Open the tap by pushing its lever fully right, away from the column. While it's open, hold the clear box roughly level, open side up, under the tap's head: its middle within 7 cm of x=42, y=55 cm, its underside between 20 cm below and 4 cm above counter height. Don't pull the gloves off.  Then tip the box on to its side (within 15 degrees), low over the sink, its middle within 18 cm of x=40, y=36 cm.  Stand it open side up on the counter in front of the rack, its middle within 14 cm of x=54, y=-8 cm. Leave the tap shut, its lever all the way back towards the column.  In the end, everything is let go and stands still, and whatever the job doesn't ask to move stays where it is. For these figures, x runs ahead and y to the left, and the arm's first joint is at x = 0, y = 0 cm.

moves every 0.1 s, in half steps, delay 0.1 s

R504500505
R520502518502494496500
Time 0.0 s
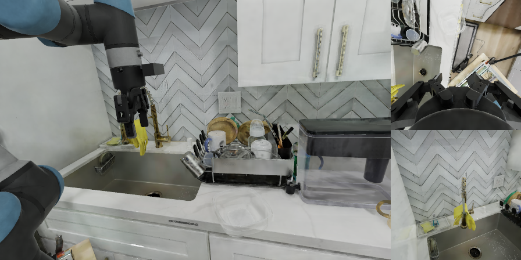C518 R461538368501600498491499400085

R540504540504486493500
R564508570507474488500
R588514606509464484500
R606520643513454480500
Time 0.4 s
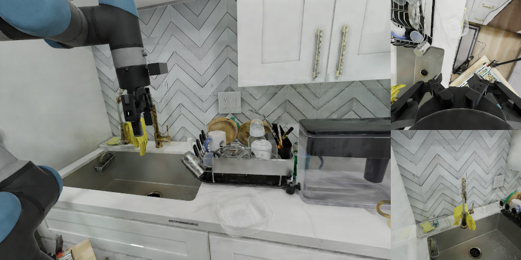C518 R466538373505600500497501400085

R617528681515444476500
R619540719520436472500
R590534680514450478500
R580544706518444476500
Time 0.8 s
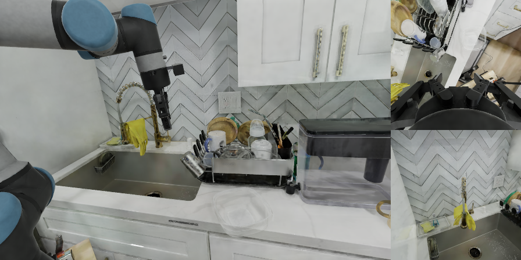C518 R481541395514599509520506402085

R567554735519440474500
R547546693516450479500
R535560727518444476500
R514574757521438475500
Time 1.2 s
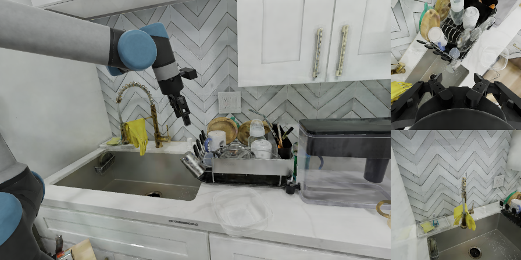C518 R488547419520596520542510410085

R504562708516450479500
R483578737520442477500
R457590755521438475500
R458574705518450480500
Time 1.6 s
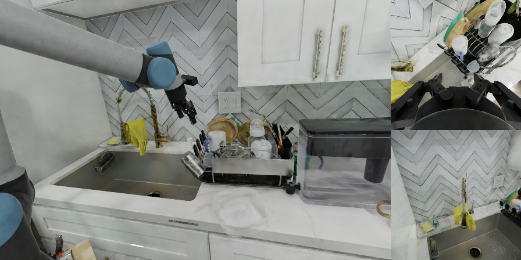C518 R489555447524592532563511423085

R435586722519444478500
R409596726521442478500
R422578679516454484500
R401588683519452483500
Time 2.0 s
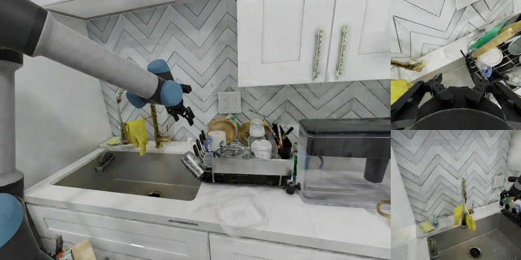C518 R482565474523586545580510440085

R387590675519452483500
R376594671520452481500
R372592658519454483500
R383580630516460484500
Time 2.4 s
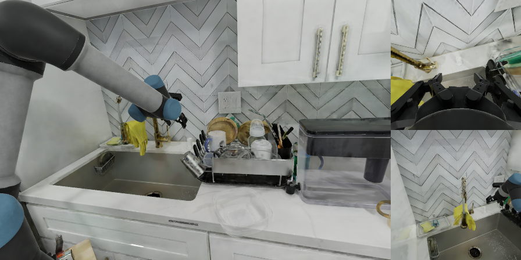C518 R469575495519581556590508457085

R407562595513470489500
R438542559508480493500
R463526534505488496500
R479516518501494498500
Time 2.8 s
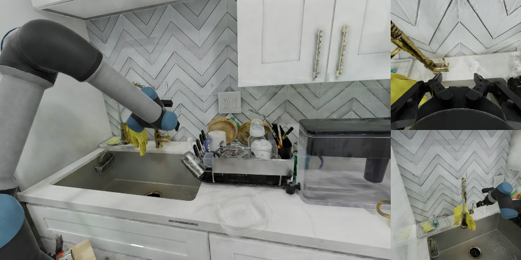C518 R459581505516577562595505469085

R489510508
R494508503
R495506502
R497506501
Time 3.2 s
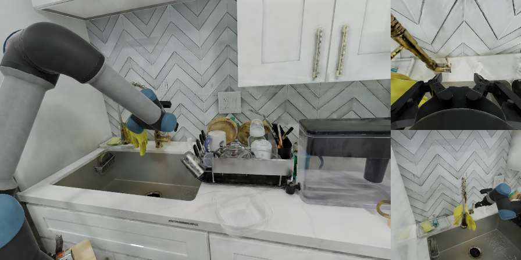C518 R458582506516577562595505470085

R498504499
hold
hold
hold
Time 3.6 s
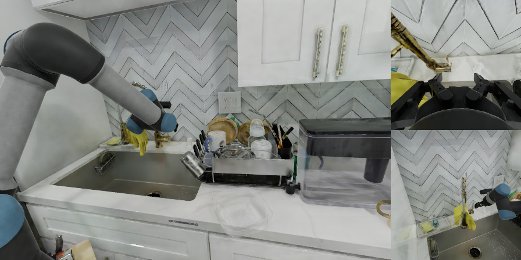C518 R457583506516577562595505470085

hold
R502502508
R503504515
R504504518
R505504523
R506506526
R504504525
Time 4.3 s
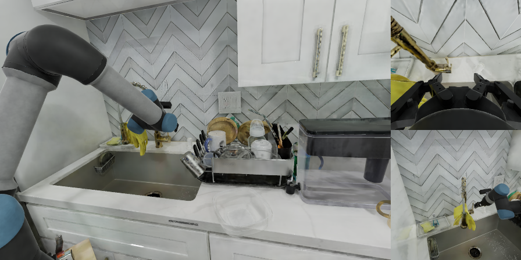C518 R458583509516577562595505470085

R506506526
R505506528
R504504525
R505504528
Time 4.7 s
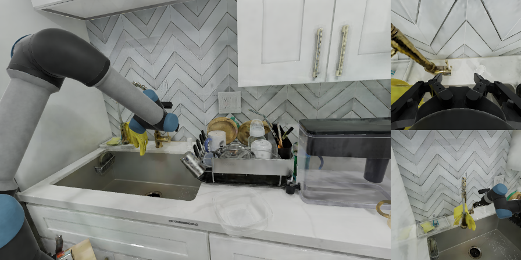C518 R458584512516577562595505470085

R505504528
R504504525
R505506528
R505506528
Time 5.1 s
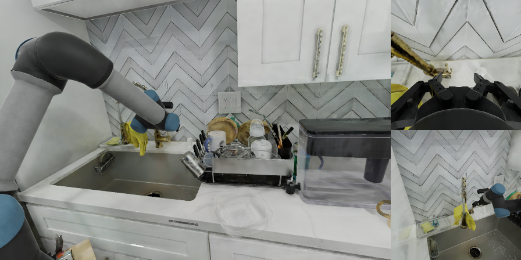C518 R459585515516577562595505470085

R504506525
R505506528
R504506530
R503504527
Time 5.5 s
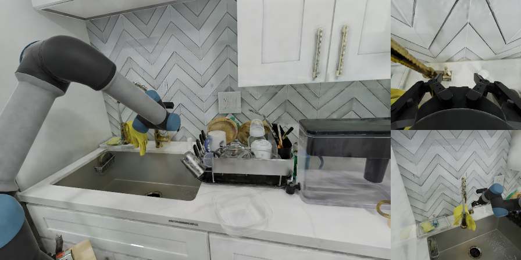C518 R460586518516577562595505470085

R505504528
R505504528
R504504525
R507506524
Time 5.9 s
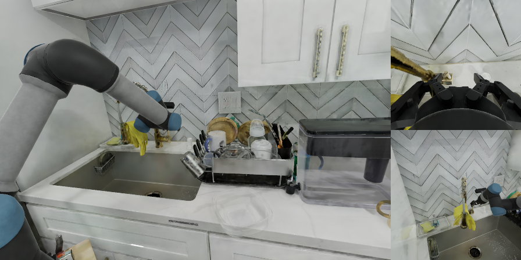C518 R460586521516577562595505470085

R511506522
R516506516
R523506508
R520504504
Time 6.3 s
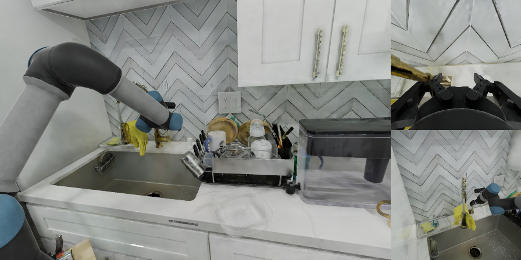C518 R461587523516577562595505470085

R524504497
R526506494
R524506493
R524508493
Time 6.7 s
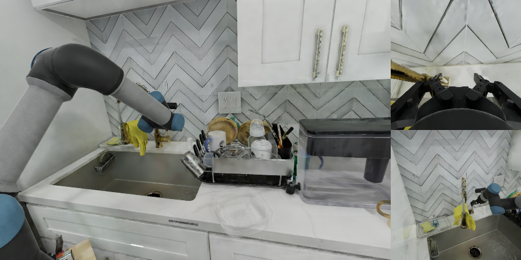C518 R464588523516577562595505470085

R525510491
R524510493
R524510490
R523512492
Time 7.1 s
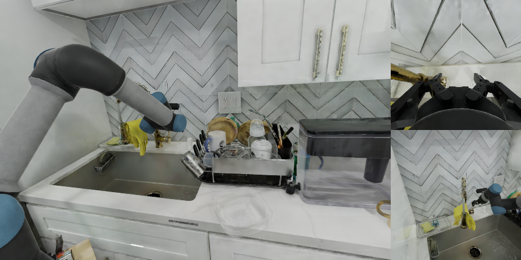C518 R466589522515577562595505470085

R521510491
R521510491
R518510492
R518510492
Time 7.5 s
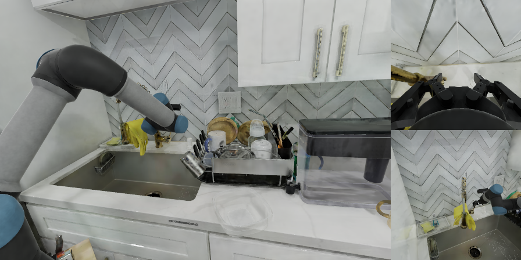C518 R469590521515577562595505470085

R517510494
R516508493
R516508493
R518510492
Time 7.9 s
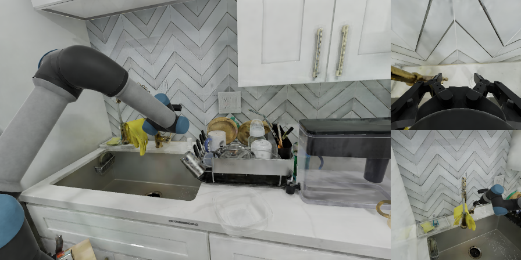C518 R469590521515577563595505471085

R518510492
R500500500500500500500
hold
hold
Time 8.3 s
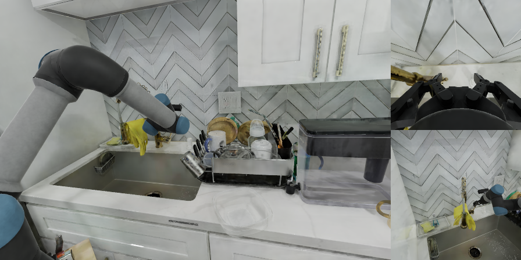C518 R469591521515577563596505471085

hold
R492494502
R484486505
R478458465
R473430425
R474408385494504503494
R478394358489508508494
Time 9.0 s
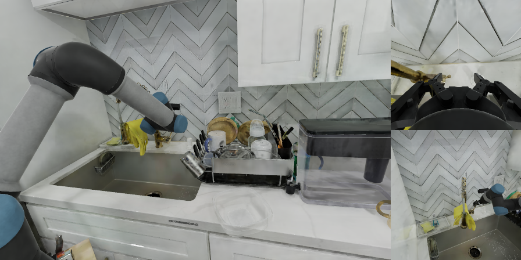C518 R466586516515577562595505470085

R485414382489508508487
R490412373484510509487
R494412366480512512490
R497404352476516514486
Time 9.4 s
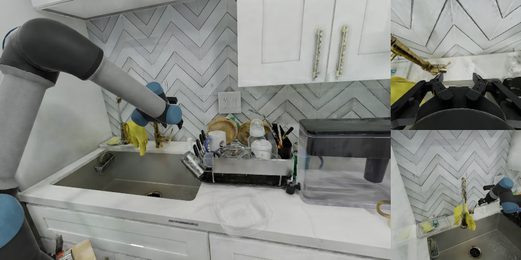C518 R465576501514581556594507467075

R498422380481514510490
R497416373480514512493
R496414366477516512486
R497404352474516513490
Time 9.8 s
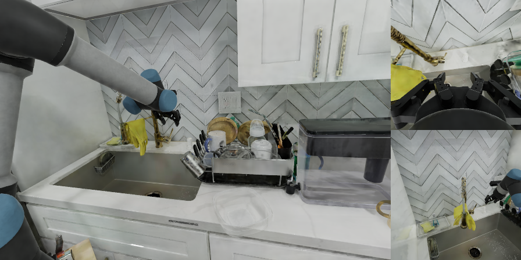C518 R464566485513587548591508460065

R498422380480514512486
R497418373480514512486
R496414366477516512490
R495406351474516513486
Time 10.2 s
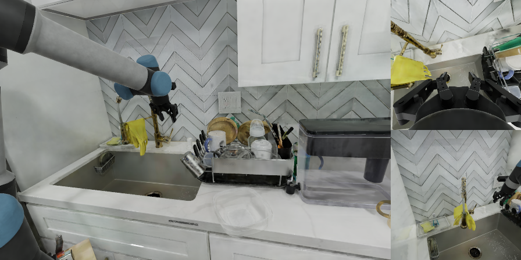C518 R464557470511592538588509454055

R495422381480514512490
R495418372480514512493
R497438409486510508493
R499454436490508506500
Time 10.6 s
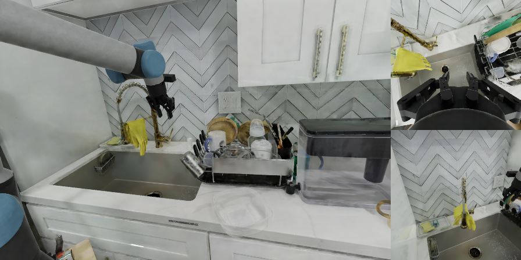C518 R464548454508596528585509448044

R500468463494504503500
R501480482
R500486491
R502488496
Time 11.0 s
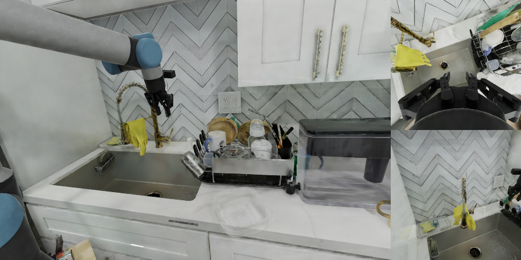C518 R464545450506597525584509446044

R501490498
R502492501
R502496501
hold
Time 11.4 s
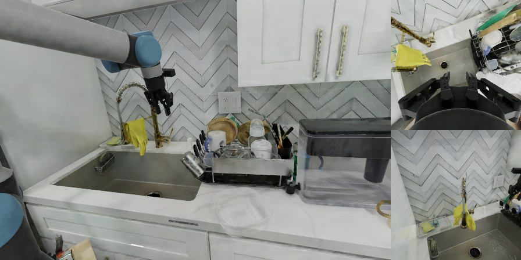C518 R464544449507597525584508446044

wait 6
R497504501
R498504499
R498504499
hold
hold
hold
hold
hold
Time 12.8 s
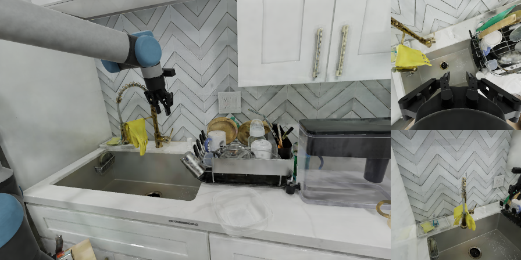C518 R464544449507596526584509446044

R510506494500502500500
R544520474499510502500
R592544441497520505500
R646570398495532509500
R691598348494546515500
R663584366495538513500
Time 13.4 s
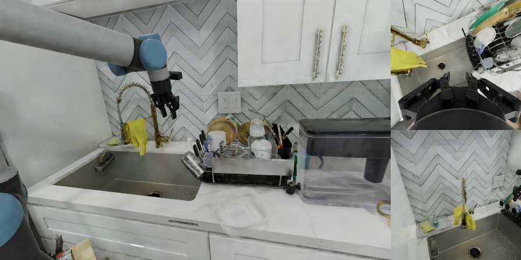C518 R476550442507597524578510438044

R681600326496546516500
R632574365498536512500
R652594319497544514500
R663610270497554519500
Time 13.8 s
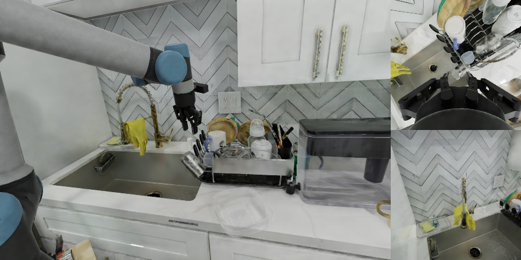C518 R495561423504598521566513426044

R633592304498544515500
R634606261499552518500
R593578318499540513500
R590592283502546517500
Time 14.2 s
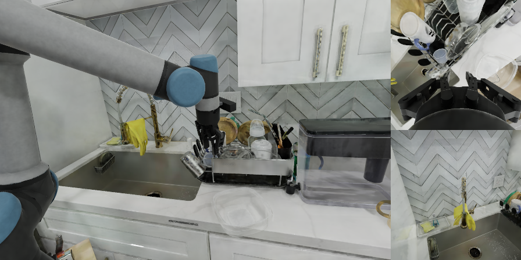C518 R512573398502598519548516414044

R581600257504552518500
R562580301504542514500
R552584286504544514500
R536580294504544514500
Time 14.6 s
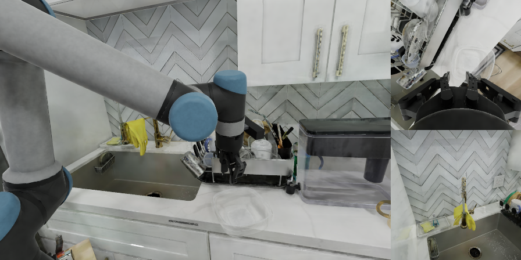C518 R521583372499598520530520407044

R525574306505540512500
R516560342504532509500
R507540392503522506500
R504524436503514504500
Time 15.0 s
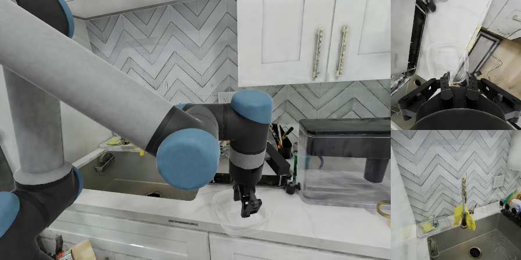C518 R524592351498597522514522404044

R503512465501508503500
R502506483
R500502491
R501500494
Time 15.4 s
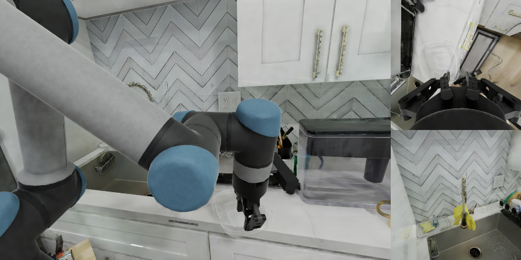C518 R524593347497597523511523403044

hold
hold
hold
hold
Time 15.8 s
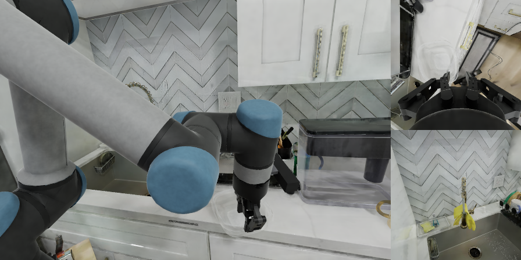C518 R524593346497597523510523403044

hold
R506510506
R510520510500498500500
R513530514
R515536518500496500500
R515538518
R517538519
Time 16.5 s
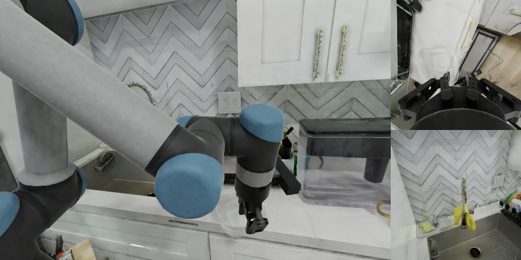C518 R526597348497597523511523403044

R517540519501496498500
R518540521
R518542521501496498500
R516540520
